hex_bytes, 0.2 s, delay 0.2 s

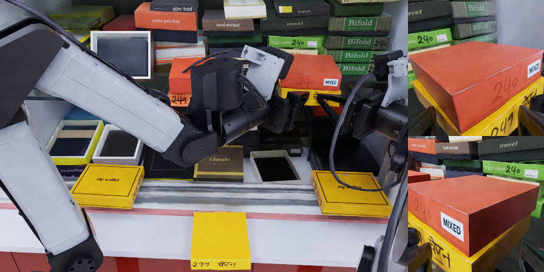R 244 243 537, -58 -6 81, 82 -5 58, 72. L 155 239 546, 74 -5 67, 67 7 -73, 66. Camera 504, 0 53 85, 100 0 0

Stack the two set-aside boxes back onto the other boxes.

7EC8038018087FC8104637FE7FE80780080080054B
